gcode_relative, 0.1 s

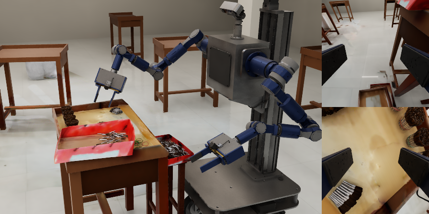R 631 -282 89, 45 24 -86, 83 -46 30, 75. L 386 408 28, 93 2 -37, 0 -100 -4, 86. Camera 984 1616 759, -32 -88 -34, -94 34 0

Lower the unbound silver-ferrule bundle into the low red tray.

T1 G91 G1 X-11.4 Y-2.2 Z-8.7 A-3.6 B2.7 C6.2 S75.5
